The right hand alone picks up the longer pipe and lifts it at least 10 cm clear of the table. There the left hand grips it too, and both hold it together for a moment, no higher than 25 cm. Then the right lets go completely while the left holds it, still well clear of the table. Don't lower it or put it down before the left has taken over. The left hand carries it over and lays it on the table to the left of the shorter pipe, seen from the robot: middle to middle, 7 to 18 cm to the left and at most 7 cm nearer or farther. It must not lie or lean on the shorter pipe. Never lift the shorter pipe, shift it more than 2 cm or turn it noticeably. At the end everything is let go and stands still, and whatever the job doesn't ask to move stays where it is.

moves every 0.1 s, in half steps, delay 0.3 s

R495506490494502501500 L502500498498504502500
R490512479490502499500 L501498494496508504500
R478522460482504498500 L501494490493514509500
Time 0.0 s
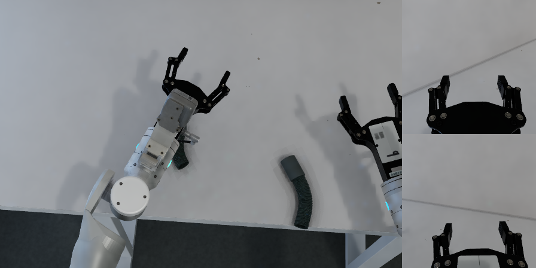C568 R568725359476497597597494524073e600729216 L503728374546497589588519455072e436730244

R473532446474506498500 L503490486491520513500
R474520454480504500500 L499488492495516511500
R476520454480504498500 L499490492495516511500
R473528446474506498500 L503494486491520513500
R474524452478504500500 L499490488493516513500
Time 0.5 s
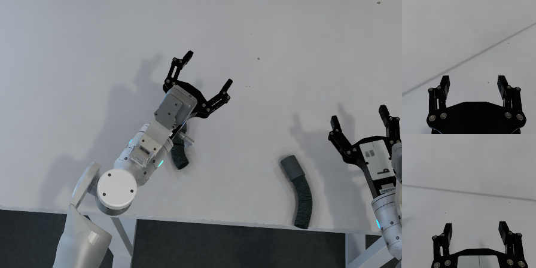C568 R565730352479511597598496521073e599729210 L504728371555505583581521445072e431728245

R474522452478506500500 L501490488493518513500
R473528444474508498500 L505492486491522513500
R469522451478504500500 L501490490495516512500
R472524452478504498500 L501492490493516513500
R473528446474506498500 L505494484489522513500
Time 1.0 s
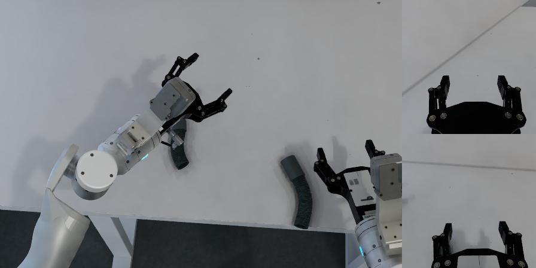C568 R559737339486534593599499515073e594729203 L505727367568518571567524429072e424722249

R472522452478504500500 L501490490493518511500
R474522452478506500500 L499492492493518513500
R473528444472508499500 L503494486491520513500
R472524452478504500500 L499490492493516511500
R474520458480504500500e476500496 L503492488491520513500
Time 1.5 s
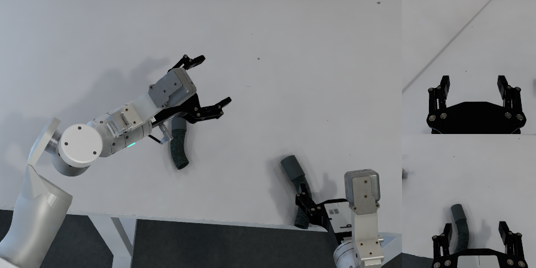C568 R553744327490552585599500511073e586729198 L506725364576529558553525419072e419717255

R478524454478506498500e472500497 L505492484489526517500
R482510474488502501500 L499492494495516511500
R489502491 L499490494493514511500
L502496482488524517500
Re523504510 L505486484490528519500
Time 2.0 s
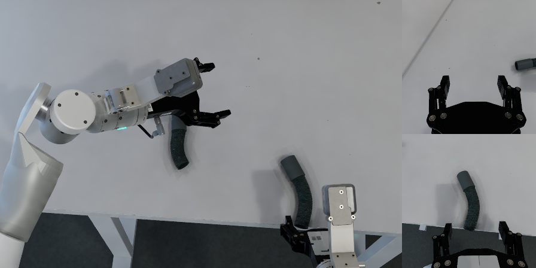C568 R547751314496570571600499505073e576730196 L508724359582544537530521407072e418709265

Re529504513 L505486486489528517500
R502498504 L507486483489528517500
L507488485489526517500e513442551
L505490493495516511500e501448534
Re532502515 L500492496495512509500
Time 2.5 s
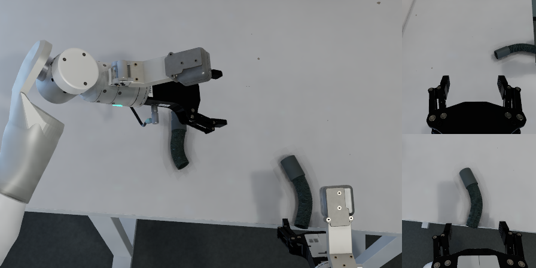C568 R546751313496571571600500505073e578730197 L509723353580559512505513401072e420700275

Re538502517 L499496490493516511500
L505494489493518511500
L504494496497512506500e502452522
L498496496497510510500
Re533500515 L497496492493514513500
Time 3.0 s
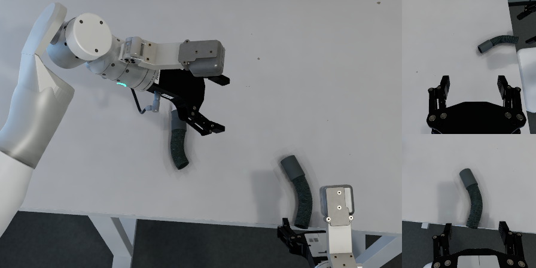C568 R546751314496571571600500505073e581730199 L509721350575566496489506401072e423691283

Re538500519 L500494496497512508500
L494498505501502506500
hold
hold
hold
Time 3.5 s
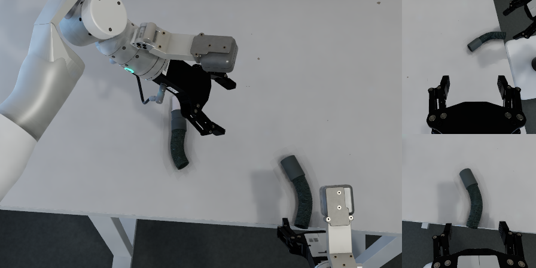C568 R546751314496571571600500505073e585730201 L511720348569571484477500403072e424677290

hold
hold
hold
hold
hold
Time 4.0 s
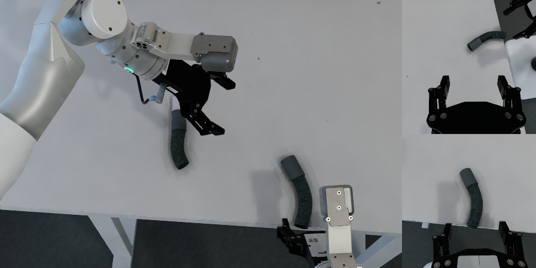C568 R546751314496571571600500505073e586730201 L510720348569571484478500403072e424676290

R501508506
R501518514
R502528520
R502530522e531500527
R504528520500498498500e533500529
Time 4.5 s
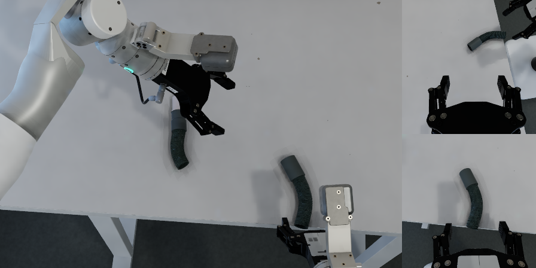C568 R546752314496571571600501505073e587730202 L510720348569571484478500403072e424676290

R503522516
R499516512
R499510508
R499510506e517498512
R499512506e521498514
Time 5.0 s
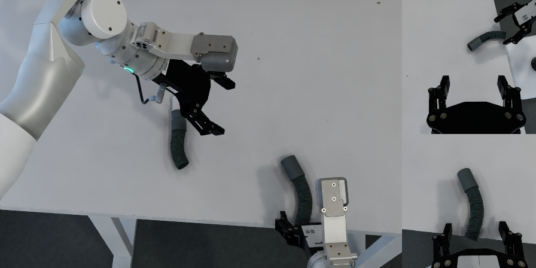C568 R546759319496571570600500506073e592730207 L510720348569571484478500403072e424676290

R503512508
R501512506
R498510504
R498504502500498500460
R500500502500498500460
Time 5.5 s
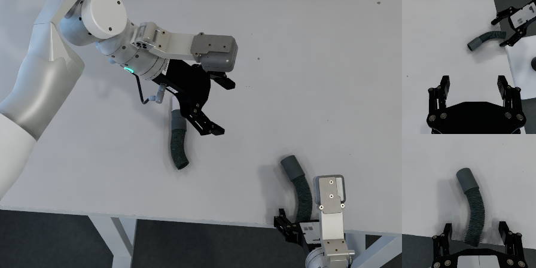C568 R546762321496571571600500506073e595730210 L510720348569571484478500403072e424676290

R500500500500500500460
R500500500500500500467
R500500500500500500479
R500500500500500500486
R500500500500500500486
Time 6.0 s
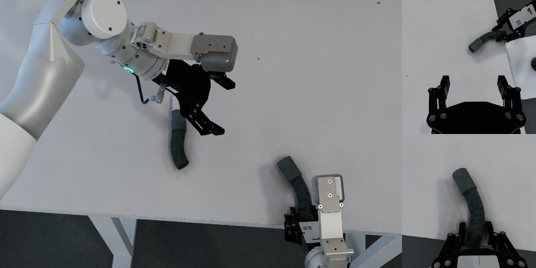C568 R546763321495571570600500507028e595730210 L510720348569571484478500403072e424676290

R500500500500500500486
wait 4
R498486502500496500490
R496470502500492500490
R489446517502480500490
R484434528502470500490
R482422542504466500490e552484588
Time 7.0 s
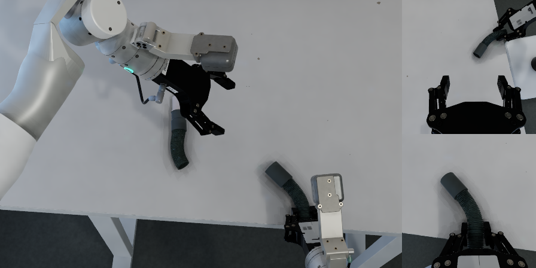C568 R545762321494571570600500508024e595730210 L510720348569571484478500403072e424676290

R474422549504464500490e556476605
R473420557506464497490
R469424555504464498490
R473428553502464498490e569424620
R480432550504466498490e566410608
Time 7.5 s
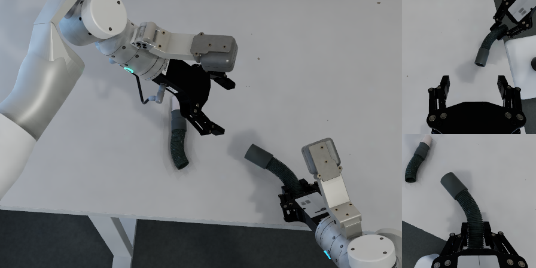C568 R539747327475571565594501535024e604728226 L510720348569571484478500403072e424676290

R489448537504476498490
R496464524504486496490
R499484510502494498490
R503494506e515480511
Re514484505
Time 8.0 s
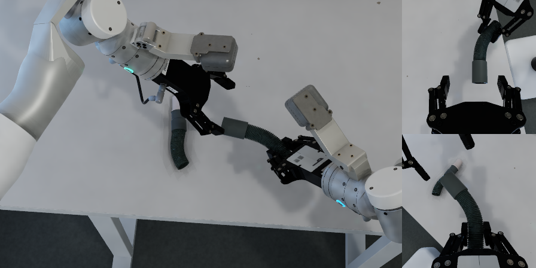C568 R532731338456571555579501562024e617712252 L510720348569571484478500403072e424676290

R504500502
hold
hold
hold
L506506495
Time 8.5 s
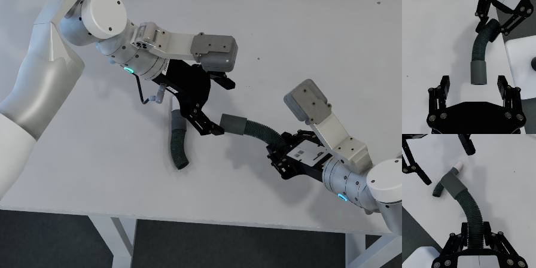C568 R531729339455571554577500564024e619708255 L510720348569571484478500403072e424676290

L509512491
L513522485
L513526487e492490497
L511524487e492482499
L503518492
L505512493502498500500
L506508495
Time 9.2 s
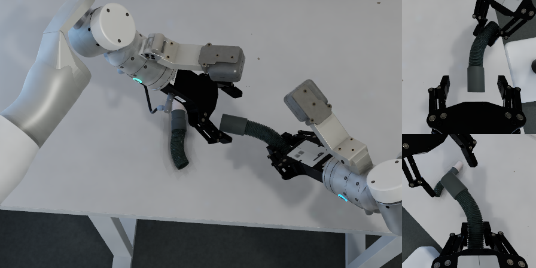C568 R531729339455571555577500564024e619708255 L513724346569570484478499402072e424677289

L505510493500500500476
L508512495500500500476e502484504
L508516495498500500485e502482504
L502510500
L502504500500500500460
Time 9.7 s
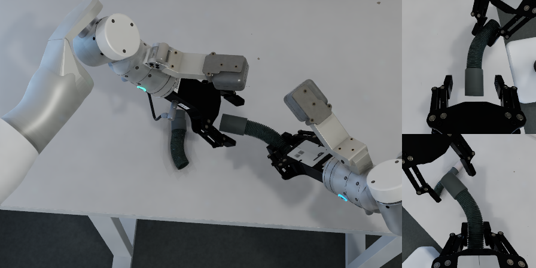C568 R531729339455571555577500564024e619708255 L515726344569571486479500402058e423676289

L502500500502500500460
L502500500500502500473
L502500500500502500482
L502500500500500500482
L500500498500500500482
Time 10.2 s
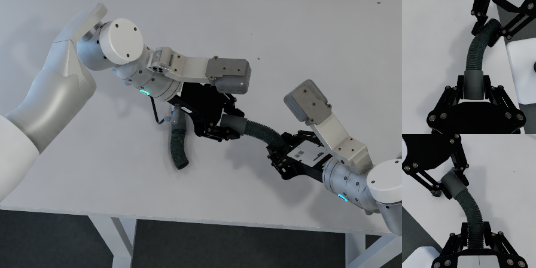C568 R531729339455571555577500564024e619708255 L515728344569571485479500402028e423674289

hold
hold
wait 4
R500500500500500500519
R500500500500500500519
R500500502500500500514
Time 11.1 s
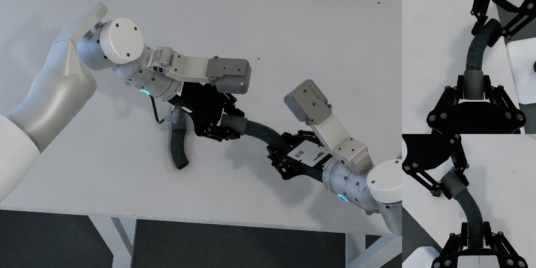C568 R531729339455571555577500564024e619708255 L515728344569571485479500402028e423674289

hold
hold
hold
hold
R503494494500500500532 L488500505
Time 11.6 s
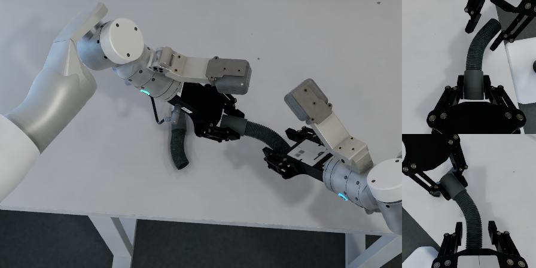C568 R532729339455571555577500564041e619708255 L515728344569571485479500402028e423674289

R509488489500500500532 L477500508500496500490
R518474480500500500520e530474495 L453504514500490500490
R526466474500500500505e539462492 L435506516500488500490
R522468482 L445506513500490500490
R518472482 L447508513500490500490e472486480
R520470478e533462493 L439512514500488500490e470486479
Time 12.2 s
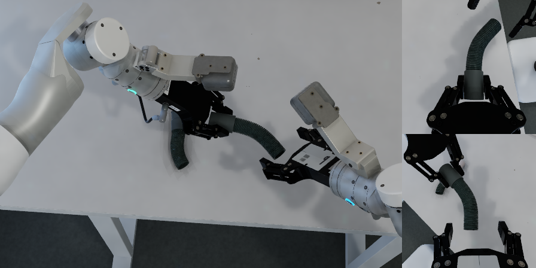C568 R533725336454571554577501564072e622705254 L509728346570571488483500401028e420673287

R522470478e541448492 L425514519500486502490
R523474486 L429516518500486500490
R517480486 L431520516500486500490
R515480487e526460494 L431522516500486500490
R511484491e528452497 L431524516500486500490
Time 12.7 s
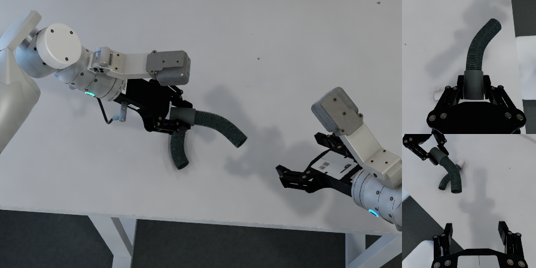C568 R538718331454571554577501564072e630697252 L495731349571571494492500400028e413672282

R510490495 L431528516498486500490
R506494495 L431530514498486502490
R504498498 L433532514498486502490
Re514466501 L435534516500484500490
Re516460503 L437534514500484500490
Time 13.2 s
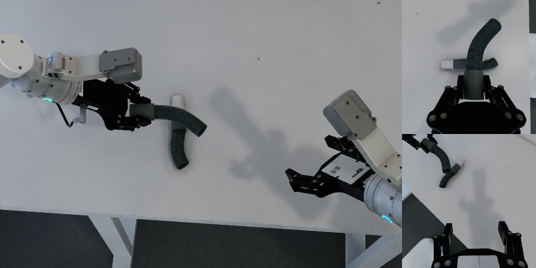C568 R541714328455571554577500564072e635689250 L477737354571570504505500400028e408673276

R504500500 L437538512498484500490e493502491
L439542514498484500490e495504494
L439544514500484502490
Re510470503 L449546511500486502490
Re510466503 L458546506498488500490
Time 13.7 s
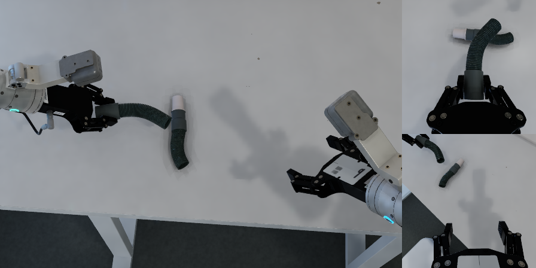C568 R541714328455571554577500564072e637685250 L463744357570570512517500401028e405675273

R504498502 L468538505498492500490
L476532504498494500490
L482526504500494500490
L490518501
Re506476501 L496514500
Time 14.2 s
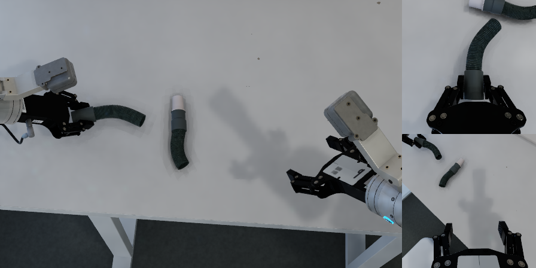C568 R541714327455571554577500564072e638682250 L450755360568571520529500404028e406678273

Re506476501 L496516500
L498518500
L498518500
L498516500
L498516498
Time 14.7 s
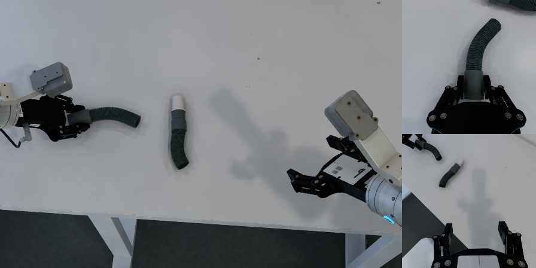C568 R541714328455571555577500564072e639679250 L448759361567571522531500405028e407680273

L498512498
Re502484502 L500506498
Re502486502
hold
hold
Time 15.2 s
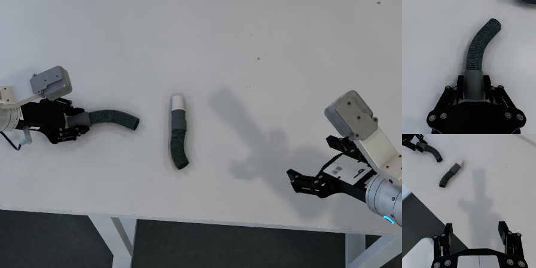C568 R541714327455571554577500564072e639679250 L447762361567571522531500405028e408682274

hold
L502502498498500500515
L502502498498500500515
L500502500500500500512
hold
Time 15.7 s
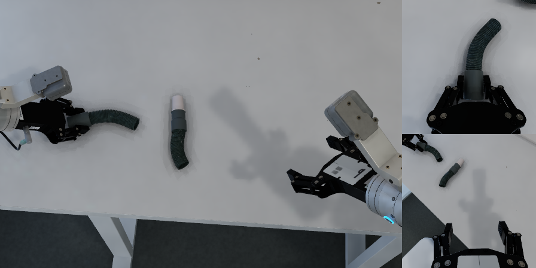C568 R541714327455571554577500564072e639677250 L447762361567571522531500405029e408682274

hold
hold
hold
L498488500500500500531
L494476499500500500531
L482450496500500500520
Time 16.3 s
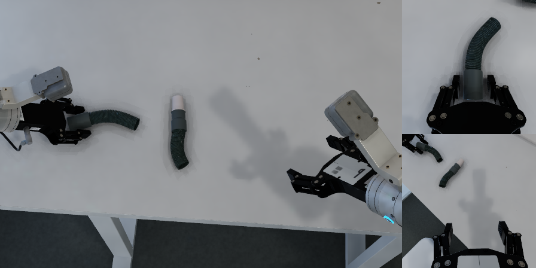C568 R541714328455571554577500564072e639677250 L447763361567571521531500405041e408681274

L471430493
L461422493
L457424492
L465444493
L478464496
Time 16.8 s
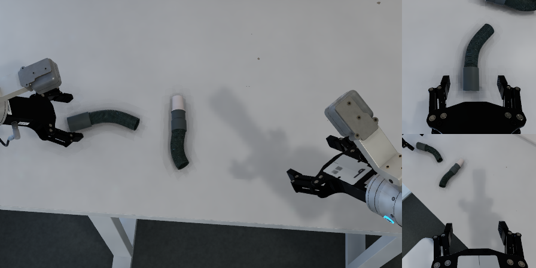C568 R541714328455571554577500564072e639677250 L445754360568571521530499405072e405678272

L490484497
L494494501
hold
hold
hold
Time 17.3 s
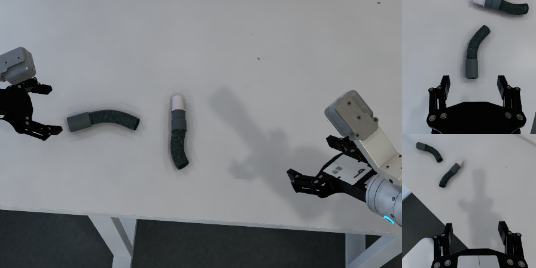C568 R541714327455571554577500564072e639677250 L438743358568570521531500405072e401673267

hold
hold
hold
hold
hold
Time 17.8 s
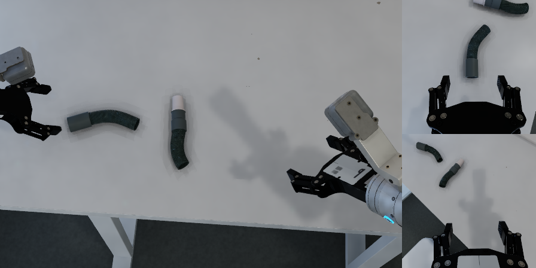C568 R541714327455571554577500564072e639677250 L438743358568571521531500405072e401673267

hold
hold
hold
hold
hold
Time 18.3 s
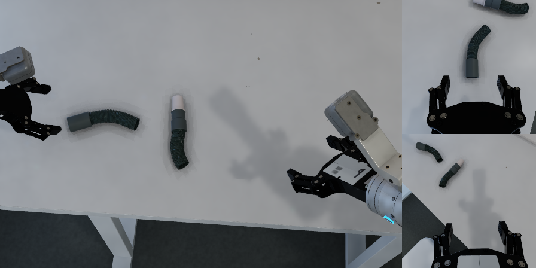C568 R541714327455571554577500564072e639677250 L438742358567571521530500405072e401673267

hold
